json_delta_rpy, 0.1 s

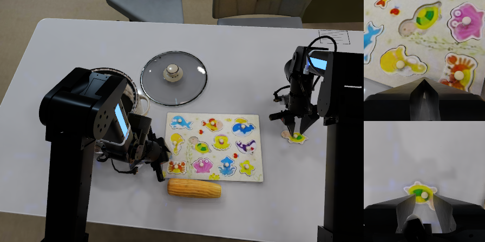R 371 -306 30, -44 -10 -89, -19 98 -1, 29. L 315 83 20, 22 -46 -86, -96 -25 -11, 0. Camera -1 0 850, 46 5 -89, -1 -100 -6

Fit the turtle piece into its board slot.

{"right": {"position": {"x": 0.7, "y": -0.2, "z": -1.8}, "rotation": {"roll": 0.0, "pitch": -0.2, "yaw": 0.0}, "grip": 0.35}, "left": {"position": {"x": 0.0, "y": 0.0, "z": 0.6}}}
